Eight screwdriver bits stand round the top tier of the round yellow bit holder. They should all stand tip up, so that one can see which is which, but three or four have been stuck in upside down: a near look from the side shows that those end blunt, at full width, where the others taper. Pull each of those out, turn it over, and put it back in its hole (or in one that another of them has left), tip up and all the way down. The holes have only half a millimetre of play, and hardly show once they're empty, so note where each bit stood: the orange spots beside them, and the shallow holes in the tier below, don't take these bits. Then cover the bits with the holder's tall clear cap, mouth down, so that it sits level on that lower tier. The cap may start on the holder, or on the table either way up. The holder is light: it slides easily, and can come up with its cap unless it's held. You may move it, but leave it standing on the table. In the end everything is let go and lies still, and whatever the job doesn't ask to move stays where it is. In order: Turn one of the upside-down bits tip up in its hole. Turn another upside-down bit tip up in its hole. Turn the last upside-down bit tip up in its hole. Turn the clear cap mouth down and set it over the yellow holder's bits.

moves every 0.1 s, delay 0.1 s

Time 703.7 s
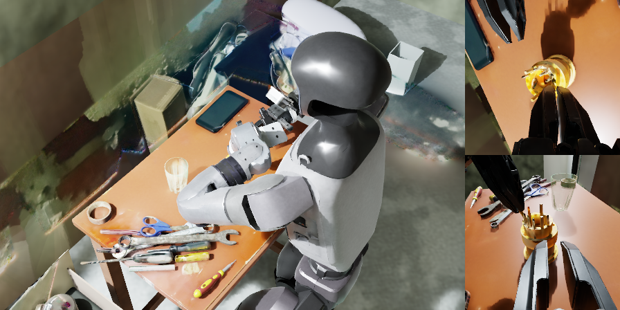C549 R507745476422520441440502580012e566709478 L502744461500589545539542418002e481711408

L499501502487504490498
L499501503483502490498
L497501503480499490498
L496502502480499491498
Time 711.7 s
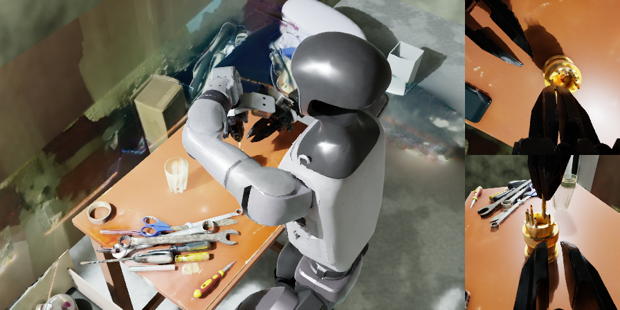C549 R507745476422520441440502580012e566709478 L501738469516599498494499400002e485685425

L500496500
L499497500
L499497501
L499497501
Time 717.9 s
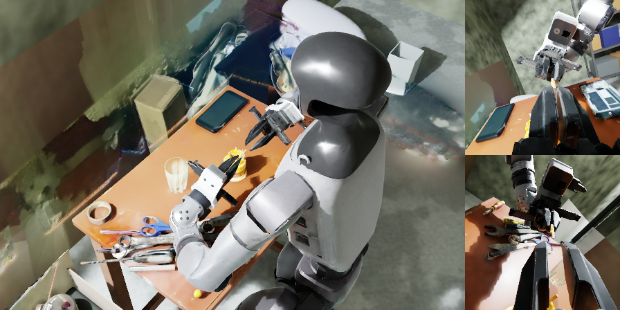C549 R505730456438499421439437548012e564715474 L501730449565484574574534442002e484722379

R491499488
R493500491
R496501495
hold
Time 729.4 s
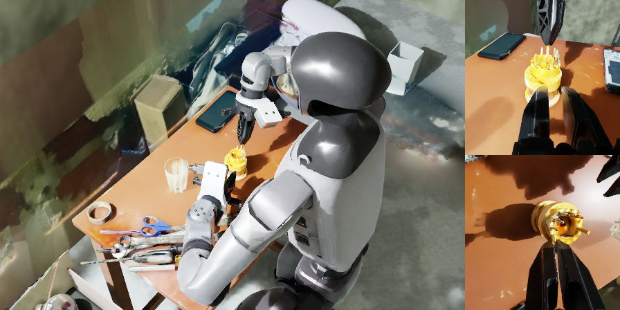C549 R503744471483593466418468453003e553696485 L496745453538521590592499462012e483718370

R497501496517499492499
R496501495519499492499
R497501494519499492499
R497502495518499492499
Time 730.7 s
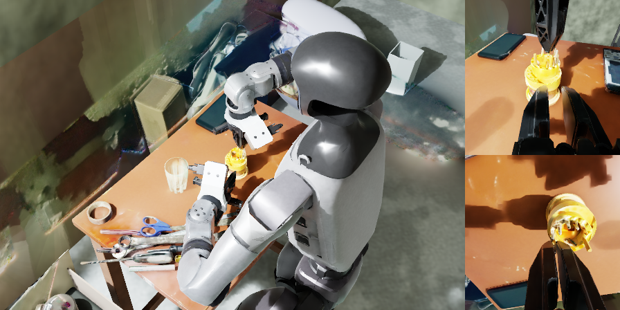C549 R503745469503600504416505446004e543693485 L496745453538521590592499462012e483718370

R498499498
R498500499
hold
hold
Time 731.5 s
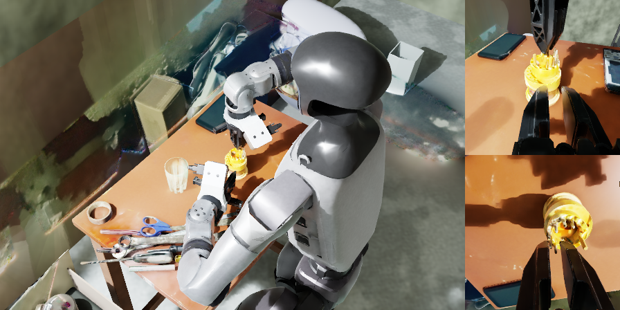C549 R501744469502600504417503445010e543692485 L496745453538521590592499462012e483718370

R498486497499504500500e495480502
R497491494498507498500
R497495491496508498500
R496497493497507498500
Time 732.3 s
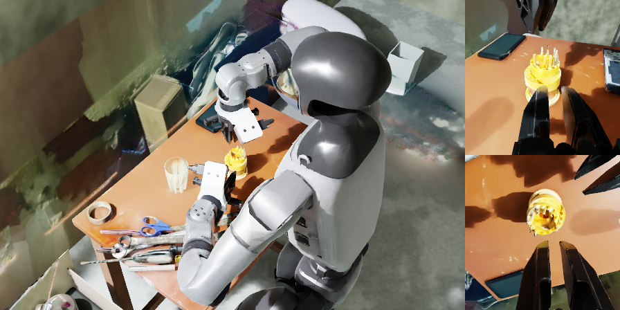C549 R497737466500600502413501451010e538684485 L496745453538521590592499462012e483718370

R498503497499504499500
R498501497499503499500
R498501498499503499500e495491498
R499502500e496490499
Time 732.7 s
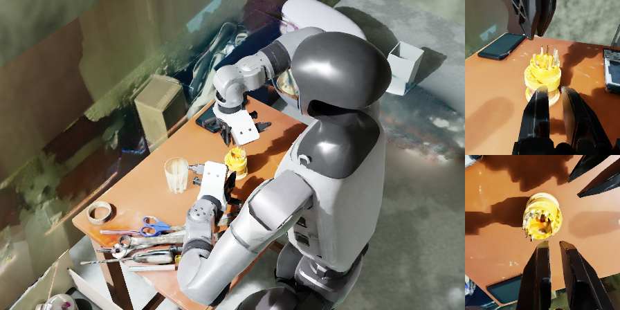C549 R496738465501600500411501455010e537684484 L496745453538521590592499462012e483718370

R501504500
R504507501
R502506501
R502506501
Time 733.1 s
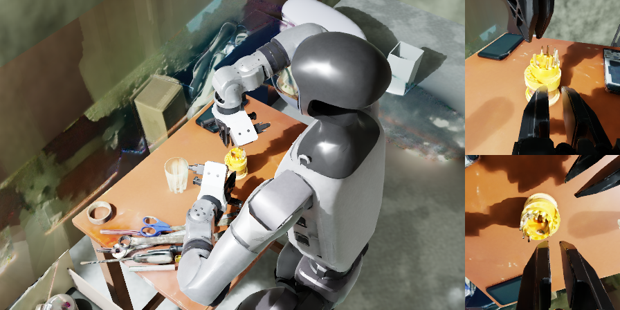C549 R496739465501600500410501456010e536682484 L496745453538521590592499462012e483718370

R502506501
R502506501
R502507501e498497499
R502506501e498496499
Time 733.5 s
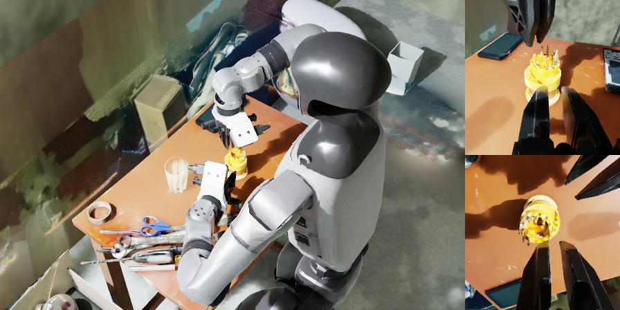C549 R496740464501600499410501456010e536682484 L496745453538521590592499462012e483718370

R502504501
R502503500
hold
hold
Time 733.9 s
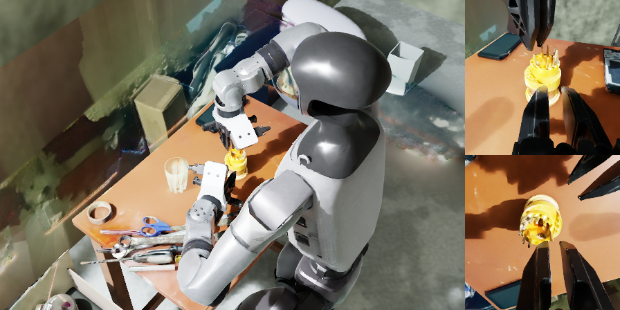C549 R496741465501600500410501456010e535681484 L496745453538521590592499462012e483718370

hold
hold
hold
hold
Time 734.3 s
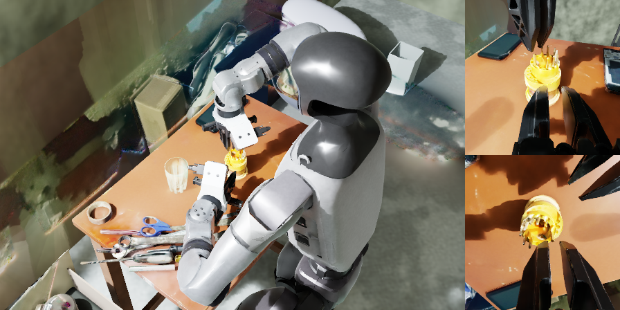C549 R496741465502600500410502457010e535681484 L496745453538521590592499462012e483718370

R500503502500505501500
R499505503499510502500
R499509502499509502500
R501511501499505500500
R501508501
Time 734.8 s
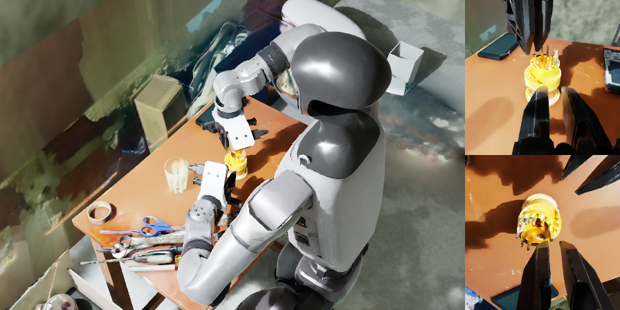C549 R495743466500600499406500465010e536682484 L496745453538521590592499462012e483718370

R501505501
R501503501
R502502500
R502502500
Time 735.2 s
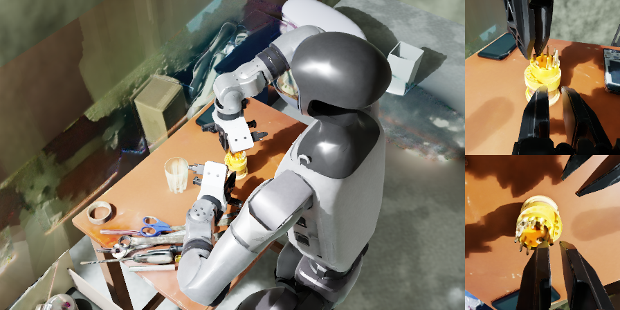C549 R495744465500600498406500466010e535683484 L496745453538521590592499462012e483718370

R502502501
R501501501
hold
hold
R500500501501500500491
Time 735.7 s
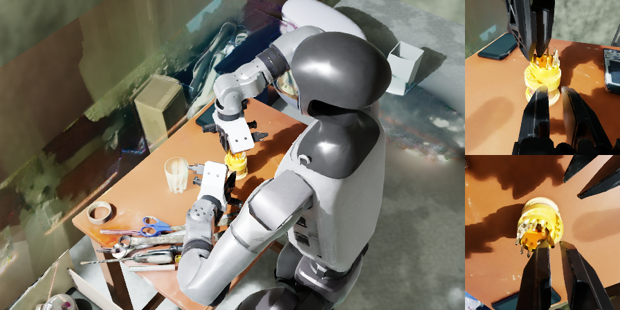C549 R496745465501600498406500466010e536683484 L496745453538521590592499462012e483718370

R500500501501500500491
hold
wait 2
R500494500
R500488500
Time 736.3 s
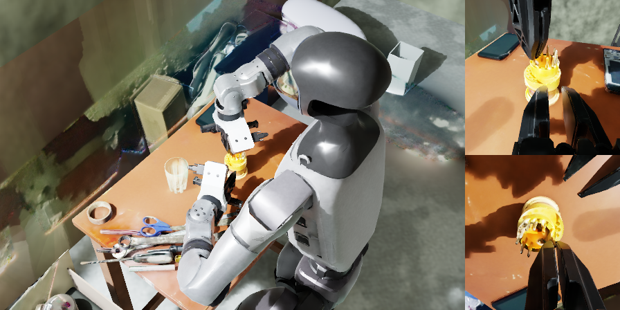C549 R496745465500600499406500466002e536683484 L496745453538521590592499462012e483718370

R500487500
R499485499
R499483497
R499481497
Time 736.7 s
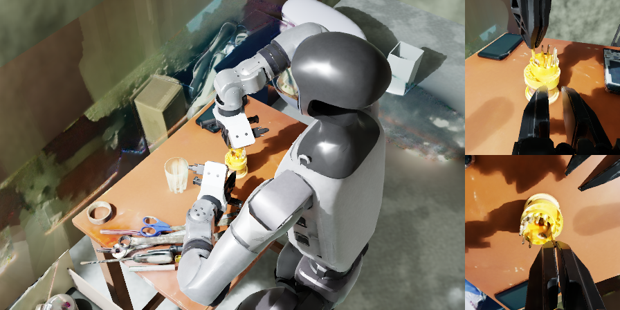C549 R496742466501600500406501465002e536681484 L496745453538521590592499462012e483718370

R499486497
R499492498
R499496498
R499496499
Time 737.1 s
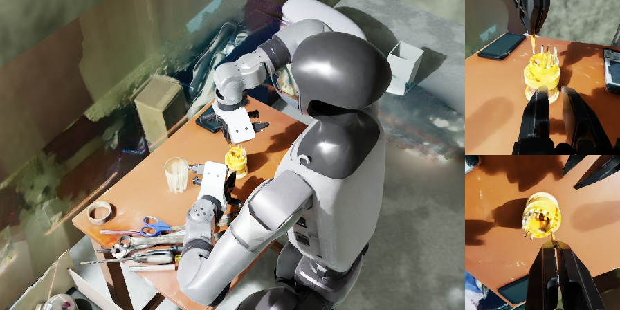C549 R496737466501600500406501465002e537679484 L496745453538521590592499462012e483718370

R499496499
R499497499
R499498498
hold
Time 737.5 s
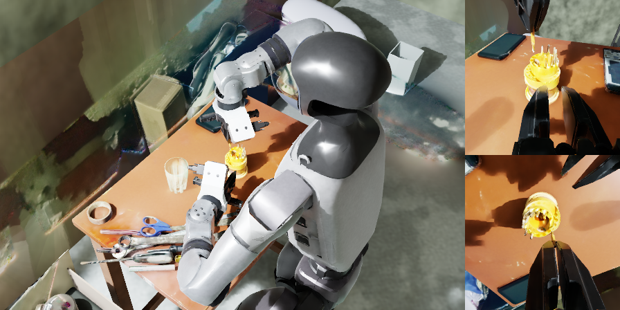C549 R496737466501600500406500466002e537679484 L496745453538521590592499462012e483718370

hold
hold
hold
R500497499493501504499 L499495498504503500500
R500494497485503508499 L499490497507504501500
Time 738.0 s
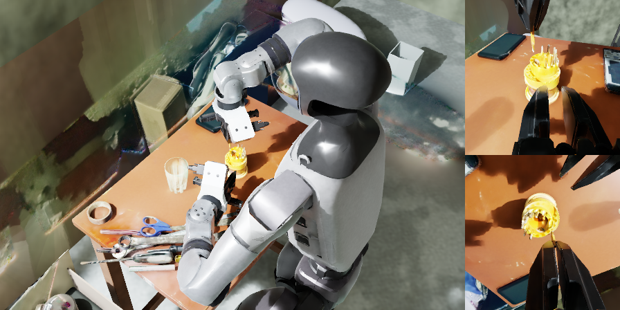C549 R496737466500600499406500466002e537679484 L496745453538521590592499462012e483718370

R502493494480503511499 L497487495510505501500
R502493491479502511499 L497486495511505501500
R502492492479502511499 L496486494511506500500
R501492490479502511499 L497485494511506500500
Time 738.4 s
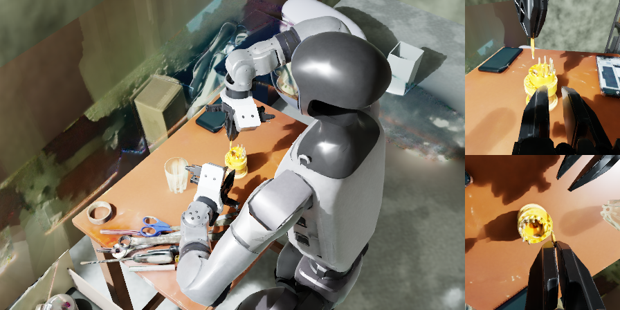C549 R497734465489598481405484472002e545679486 L496742452542513590590504457012e483718370

R501492491479503512499 L496485494511505500500
R502492490478503512499 L496485495512505500500
R503492491478503512499 L496486495512505500500
R502491491478503512499 L496486494511504500500
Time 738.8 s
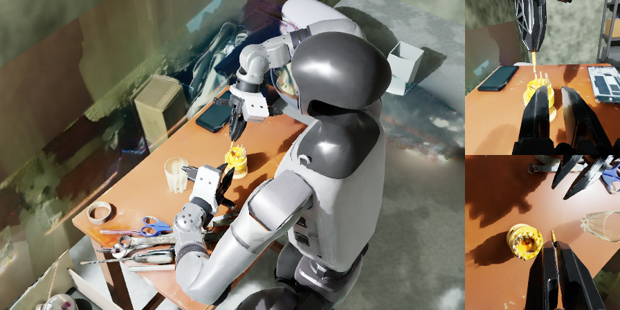C549 R498732462474586456408463483002e554682487 L496737450550500586586511450012e484719371

R502491492479503512499 L495485494511504500500
R502491492479503512499e514517498 L495485494511505500500
R503491492479503512499e513518497 L495485495512505500500
R502490493479503512499 L495485495511504500500
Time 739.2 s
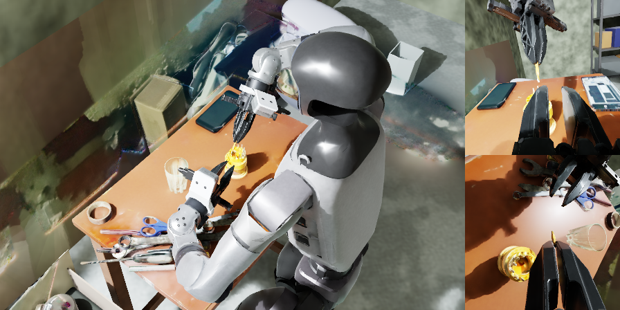C549 R499730460461568438414450498002e559686487 L496732447557489582582518445012e484720373

R500490494486502509499 L495490496508502500500
R501493495486502507499 L496491497507503501500
R502494495486502507499 L497490497507503501500
R503495495485502507499 L497490497507503500500
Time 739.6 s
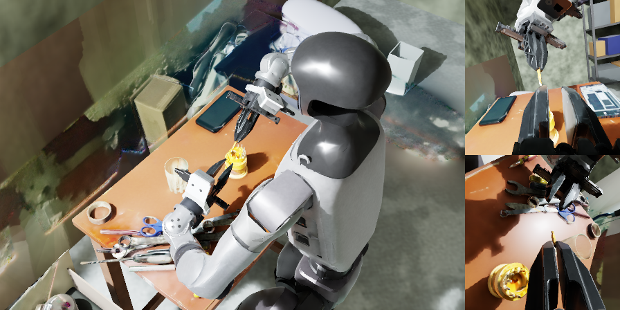C549 R499728458453552429420441510002e562690486 L495729446561481577579523444012e484721375

R503495496487503507499 L497491497507502500500
R502495496487503507499 L496491498507502500500
R503496496487502506499 L496491498506502500500
R502496496489502505499 L497492499505502500500
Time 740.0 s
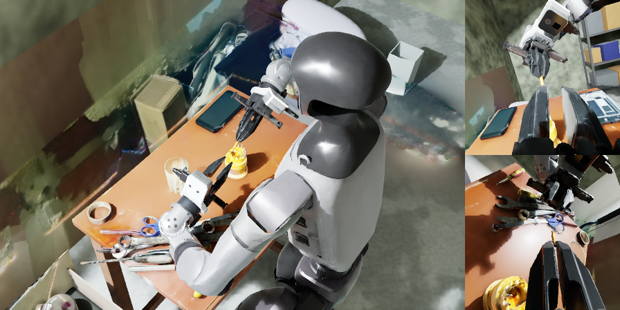C549 R500726457447537424425437521002e563694485 L495726445564475573577528442012e485722377

R503496497489502505499 L499493500505502500500
R503497497489502505499 L499494501505502501500
R503497497489502505499 L499494501505502501500
R503497498490502504499 L499495501505502500500
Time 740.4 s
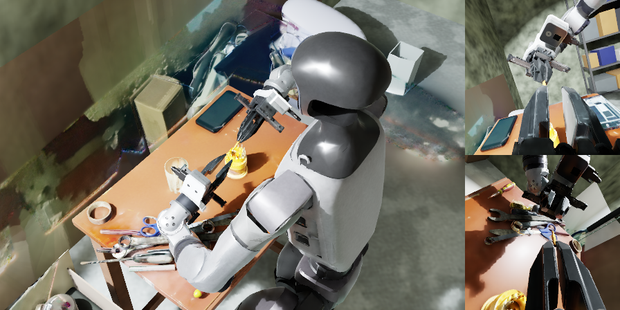C549 R500725456444524421430435530002e563698484 L495724445566471569575531442012e485722378

R503498498491502503499 L499495501504501500500
R502498498492502503499 L499497502
R503499497493502502499 L500498502
R502499497493501502499 L501499503
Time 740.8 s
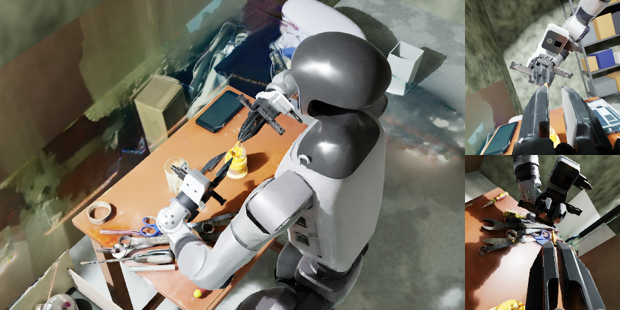C549 R501724455442516420433435536002e563700483 L495723445567468567574533442012e485723380

R503500497493501502499 L502499504
R503500498493501502499e503512494 L503499504
R504501498493501501499 L503500504
R502499498493502502499 L504500504
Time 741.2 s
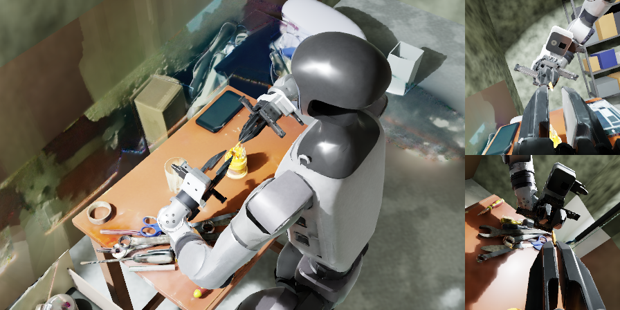C549 R501724454441508420436436541002e563703482 L495722446566468568575533443012e485723380

R502499499494502502499 L504499504
R503500498495501502499 L503500503
R502500499496501501499 L502499502
R502501499 L501500502
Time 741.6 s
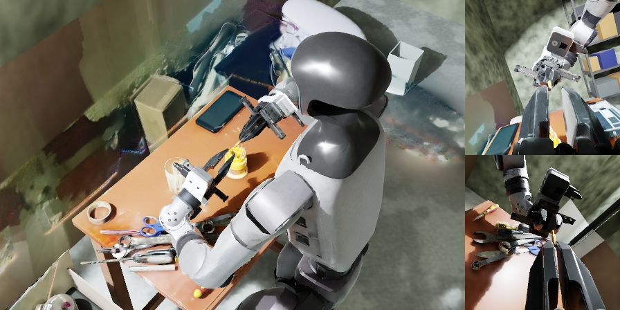C549 R501723454439502421439435545002e563705481 L496722447566468568575533443012e485723381

R503502498
R503503498
R502502498
hold
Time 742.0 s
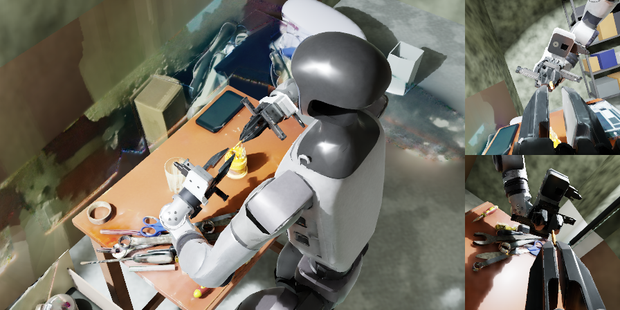C549 R502723454439501421439436547002e563706481 L497722447566468568575534442012e485723381

hold
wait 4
L502501503
L503502505500502500500
L506502509
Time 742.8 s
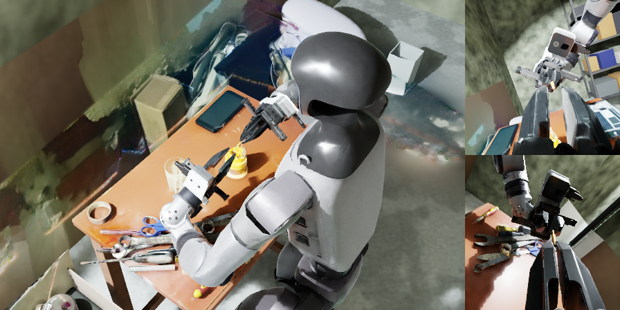C549 R502723454439501421438437547002e563706480 L497722448567468567574534442012e485723382

L508501511
L506501509
L504501505
L501501502
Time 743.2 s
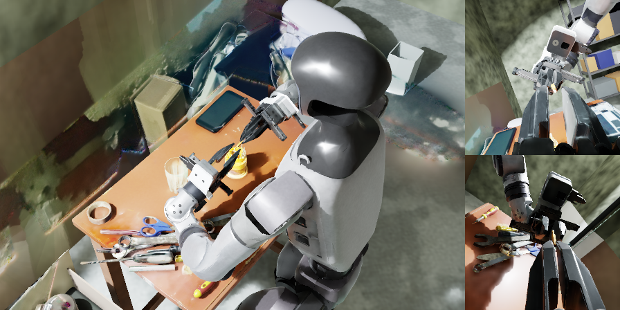C549 R502723454439501421438437547002e563706480 L499723451568468566573534441012e486724385

hold
hold
hold
hold
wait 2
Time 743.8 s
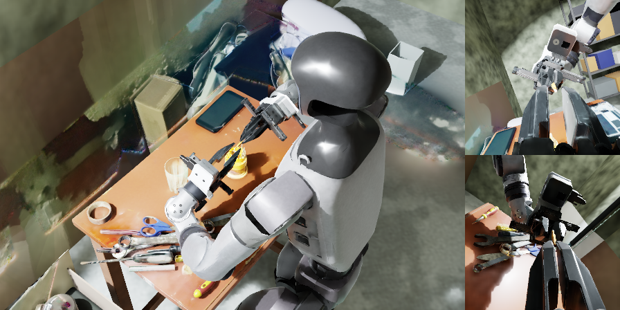C549 R502723454439501421438437547002e563706480 L499723451568468566573534441012e486724385

L500500500500500500488
L500500500500500500488
hold
hold
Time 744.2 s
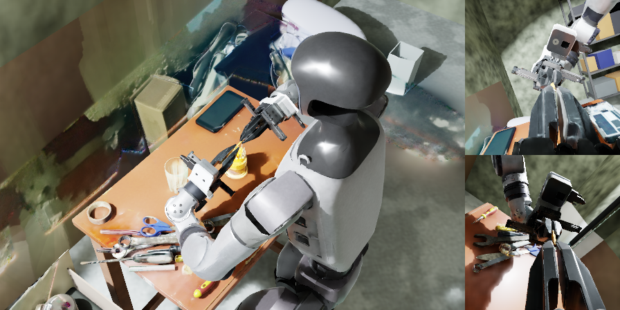C549 R502723454439500421439437547002e563706480 L500723451568468566573534441002e486724385

hold
R500500500500499500514
R500500500500499500511
R500500500500500500507
R499498501
hold
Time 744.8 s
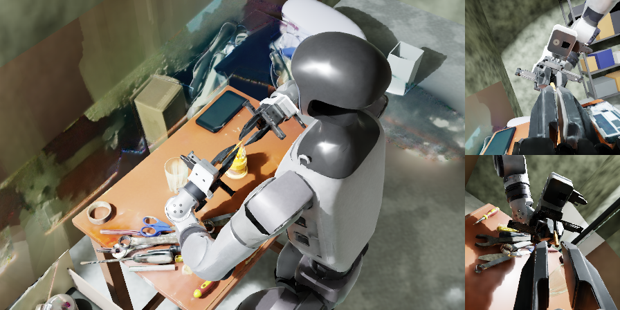C549 R502723454439500421438437547012e563706480 L500723451568468566573534441002e486724385

hold
R504501506 L499500498
R507501510 L498500497
R509499514 L496500496
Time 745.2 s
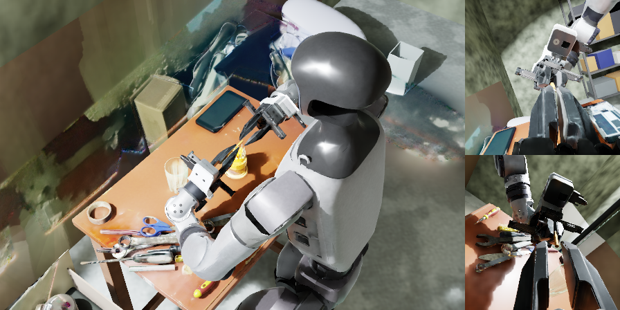C549 R503723454440501420438437546012e563706480 L500723451568469566573534441002e486724385

R510499515 L495499495
R508499511e505503497 L495499496
R507501512498503496500e509503497 L496500500497498503498
R505501514496505493500 L498501503494497507498
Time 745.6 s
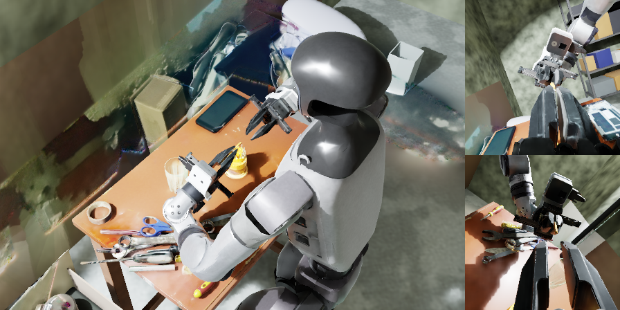C549 R506723458440501420437437546012e564706481 L499723450569469566573534440002e485723384

R506502515494505491500 L499503505492498510498
R505502513494505493500 L502502505494499508498
R505506512494505492500 L501502505494498507498
R505510512494505490500 L500502505493498508498
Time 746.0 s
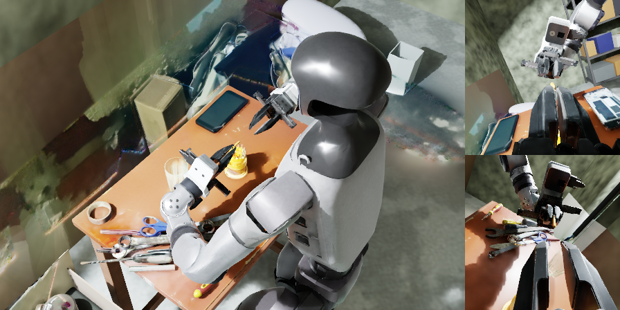C549 R508724462436502423435444552012e567705480 L498723451569480570571536440002e482721382

R505512514494506489500 L499502506492498510498
R504511512495506490500 L500502505493499508498
R503512511495506490500 L500502505493498507498
R503514511495506490500 L499502505493498508498
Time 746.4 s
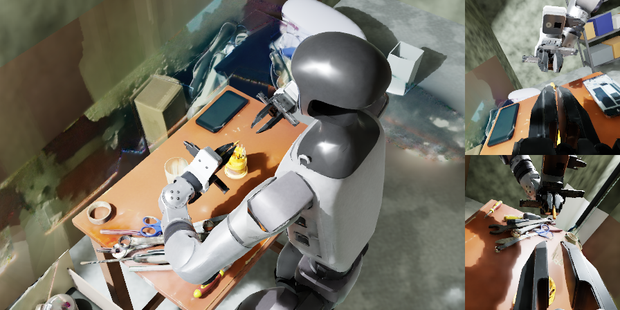C549 R509727466433504426433454558012e568705480 L498724453569494572568538438002e479717380

R502516512494506489500 L498502506493497510498
R502514510494505491500 L499501505494498508498
R501514508494505491500 L498501505494498508498
R500515509494506490500 L498501505493498508498
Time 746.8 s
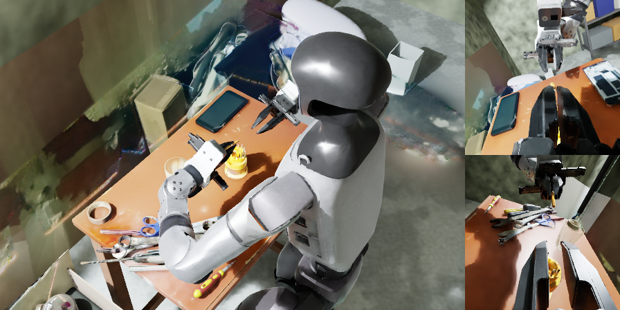C549 R509731469429508430432466565012e568706479 L498725455567508574566540436002e476713379

R500517509494506489500 L498502506492497509498
R500515507494505491500 L498502505494497508498
R500515507494505491500 L497501505494497508498
R499516508494505490500 L497501505494497509498
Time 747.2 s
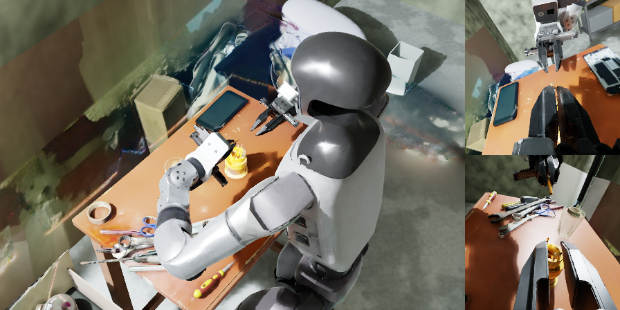C549 R509735472427512433433476570012e568707479 L498726457565520574563541434002e474710379

R499518508494506489500 L496501506493497510498
R499515507495505491500 L497501505494498508498
R498514506495505491500 L496502505493497508498e498497503
R497515507494505490500 L496502505493497508498e498496504
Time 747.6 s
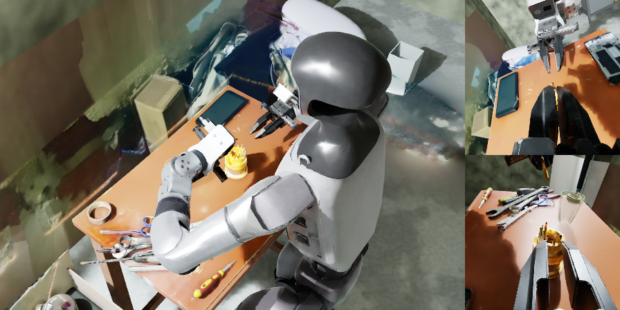C549 R508741474424516436435489575012e566708479 L498728459560534573560542431002e472707380

R497517507494506489500 L495500506493497509498
R498515506495505491500 L496499505495497508498
R500509504497503494500 L496502506492497511498
R500505502498502497500 L496503508489496514498
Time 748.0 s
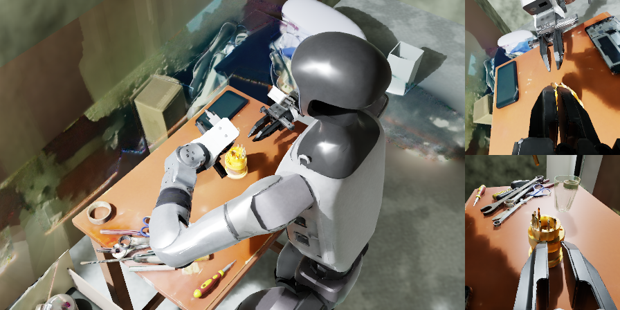C549 R508745476423520439438499578012e565709478 L497728460555544571558541430002e471705382

R500502501 L495505510487495517498
R500502501 L496507508487495516498
R501502501 L494507504491495511498
R501501501 L494506503492495510498
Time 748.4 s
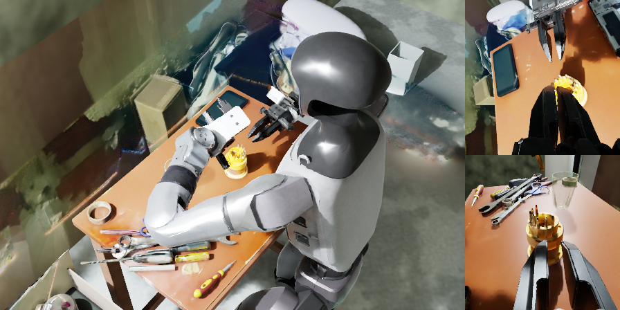C549 R507746476423521440439501579012e565709478 L497730463542564564552541425002e469700389

L494506504492496511498
L495504505493496511498
L494505503496497507498
L495504501499498503498
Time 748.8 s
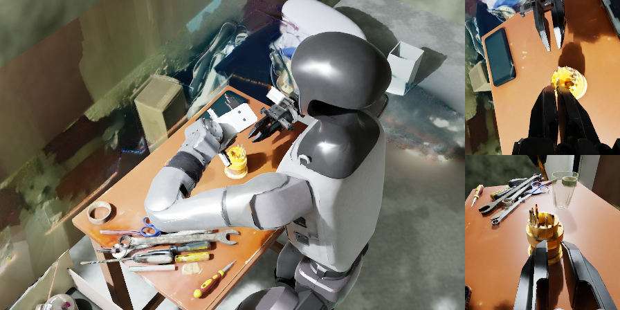C549 R507746476423521440439502579012e565709478 L497732464533574559550539423002e469698395

L495502502
L496502503
L496502503
L497501503
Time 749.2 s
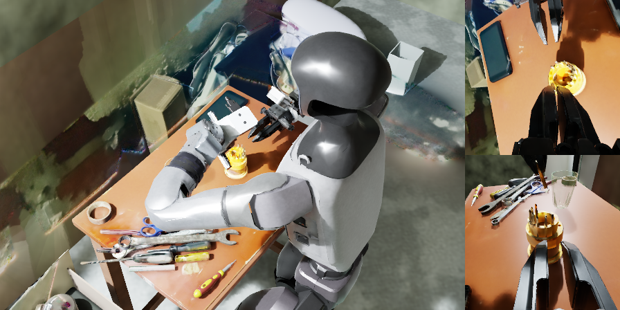C549 R507746476423521440439502579012e565709478 L496735464531576557549539422002e469698395

L497500503
L497500504
L497501504
L497501503
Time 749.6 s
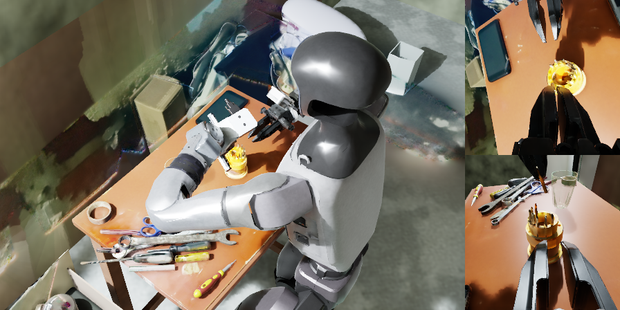C549 R507746476423521440439502579012e565709478 L496736464531576557549539422003e469699395

L497501503
L498501503e502507499
L497501503
L497499503
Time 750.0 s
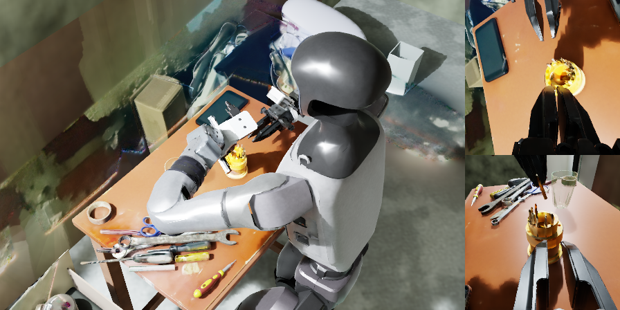C549 R507746476423521440439502579012e565709478 L497738464531576557549538422003e469700395

L495498504
L497498504
L497497503
L498496503
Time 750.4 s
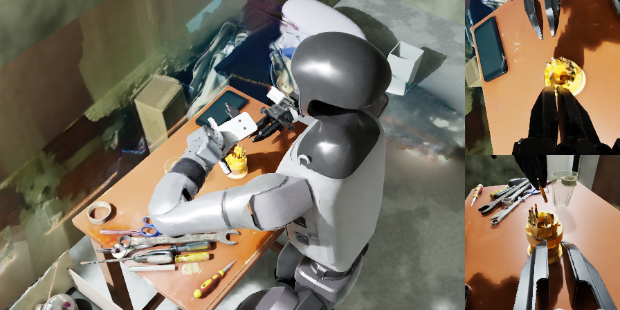C549 R507746476423521440439502579012e565709478 L496739464531576557549539422003e470701395

L497496503
L497496503
L497496503
L497497502
L498498501
hold
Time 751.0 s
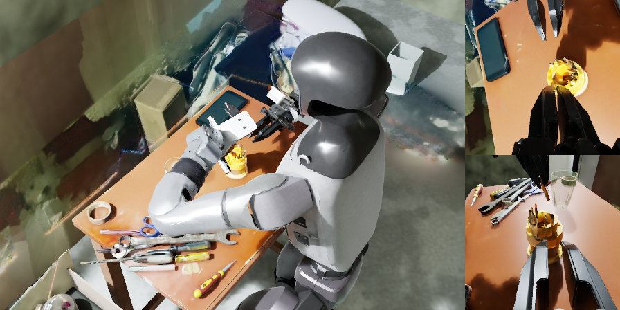C549 R507746476423521440439502579012e565709478 L496738464530575558550540423003e470701395

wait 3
L500501501
L500503501
L500505501
L502506500
